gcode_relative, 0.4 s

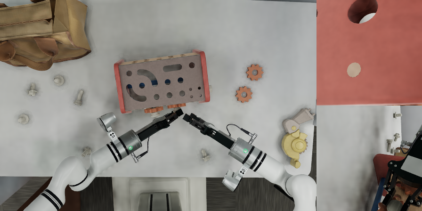R 353 -92 102, 48 80 -37, 12 36 92, 61. L 366 -48 88, 44 -82 -36, 16 -33 93, 25. Camera 489 4 858, -13 0 -99, 0 -100 0

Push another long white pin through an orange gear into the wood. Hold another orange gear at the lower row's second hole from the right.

T1 G91 G1 X10.2 Y-21.9 Z29.7 A-11.4 B-0.4 C2.9 S61.3
T2 G91 G1 X-6.0 Y4.5 Z2.9 A-0.3 B0.0 C0.1 S39.0
